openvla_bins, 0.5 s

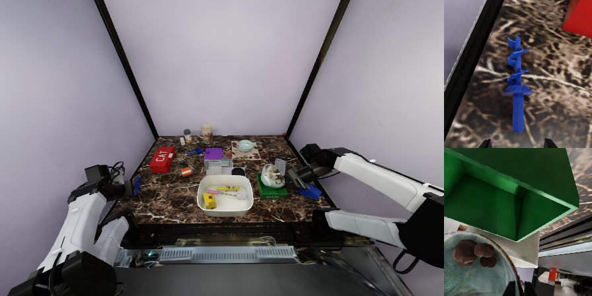R 278 174 571, -68 57 47, 30 79 -53, 8. L -464 206 619, -19 26 95, 94 -22 25, 42. Camera 643, 0 -76 -65

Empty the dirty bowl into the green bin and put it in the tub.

129 129 131 106 117 185 0 129 128 128 128 128 128 114
